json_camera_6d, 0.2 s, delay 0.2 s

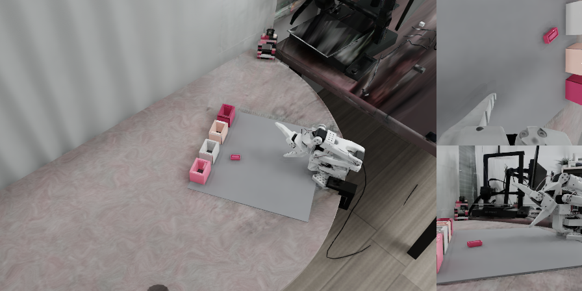R 209 17 1275, -55 35 76, -68 -71 -16, 114. Camera 1040, 0 -65 -76
{"arm": {"position": [0.209, 0.017, 1.275], "rotation": [-0.485, 0.609, -0.628, -0.683, -0.712, -0.164], "gripper": 0.114}}

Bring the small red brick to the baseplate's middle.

{"arm": {"position": [0.181, 0.007, 1.275], "rotation": [-0.420, 0.675, -0.607, -0.791, -0.600, -0.121], "gripper": 0.062}}
